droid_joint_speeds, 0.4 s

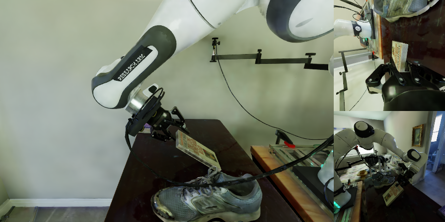R joints 23 56 -45 -85 16 79 62, 461 -139 107, -79 -5 -61, 61 1 -79, 46. Camera 483 389 384, 6 -94 -33, -100 -7 1

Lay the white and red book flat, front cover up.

[-0.16, 0.19, 0.15, 0.23, 0.03, 0.02, 0.07, 0.13]
